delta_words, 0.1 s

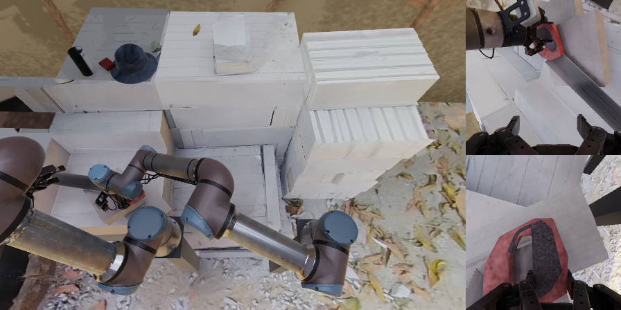R -493 1174 402, -2 100 -1, 31 -1 -95, 49. L -711 984 454, 47 62 63, -63 73 -25, 87. Camera 1537, 2 87 49, 100 -2 0

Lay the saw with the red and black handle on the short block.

R down 5 near 2 tipaway 0 close 40 L right 1 up 19 away 12 tipaway 1 tipleft 4
